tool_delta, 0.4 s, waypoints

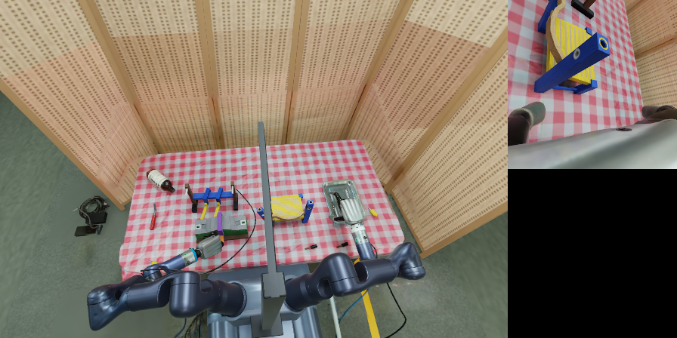R 322 1072 532, -68 55 49, -1 -67 74, 96, tips -15 68 141, -24 151 148, -30 76 98, -43 78 82, -58 81 72. L -221 1183 407, -14 87 48, 97 2 25, 30, tips -3 91 119, 15 115 147, 17 78 90, 32 83 76, 51 85 69. Camera 1282, -2 83 56, 100 2 0

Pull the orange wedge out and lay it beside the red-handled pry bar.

Rl500500500 L482540524488521514506t500500499i500500500
